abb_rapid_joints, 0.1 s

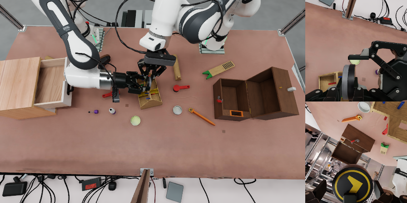R joints 20 22 12 -104 85 124 32, 532 5 332, -9 94 -32, -88 -22 -42, 88. L joints -22 15 -27 -103 28 141 -75, 522 8 349, 46 -22 -86, 9 -95 29, 23. Camera 836 32 936, -32 -1 -95, -2 100 0
T_ROB_R: MoveAbsJ [20.0,22.3,11.9,-103.8,85.0,124.2,32.0], vmax, fine, tool0;
T_ROB_R: g_MoveTo 88.1;
T_ROB_L: MoveAbsJ [-21.5,14.6,-27.4,-103.0,28.4,141.0,-74.9], vmax, fine, tool0;
T_ROB_L: g_MoveTo 22.8;

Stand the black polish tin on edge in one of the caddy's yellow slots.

T_ROB_R: MoveAbsJ [20.0,22.6,11.9,-103.8,85.5,124.2,31.4], vmax, fine, tool0;
T_ROB_R: g_MoveTo 88.8;
T_ROB_L: MoveAbsJ [-21.4,14.5,-27.3,-103.0,28.5,141.1,-74.9], vmax, fine, tool0;
T_ROB_L: g_MoveTo 0.3;
